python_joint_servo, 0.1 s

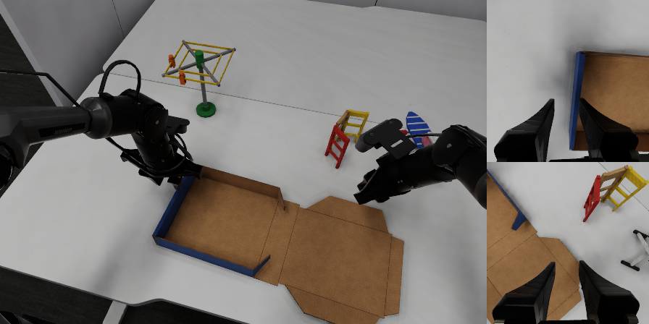R joints 5 105 -73 19 44 -51, 411 -208 134, 30 30 -91, 73 -69 2, 35. L joints -18 110 -70 2 51 -21, 352 193 74, 7 1 -100, -1 -100 -1, 37. Camera 5 -61 689, 57 15 -81, 25 -97 0
right.servo_j([0.091, 1.836, -1.274, 0.339, 0.772, -0.897])
right.gripper.move(0.035)
left.servo_j([-0.319, 1.917, -1.229, 0.028, 0.887, -0.371])
left.gripper.move(0.037)

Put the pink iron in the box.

right.servo_j([0.051, 1.867, -1.332, 0.306, 0.751, -0.790])
right.gripper.move(0.040)
left.servo_j([-0.259, 1.938, -1.278, 0.086, 0.838, -0.442])
left.gripper.move(0.043)
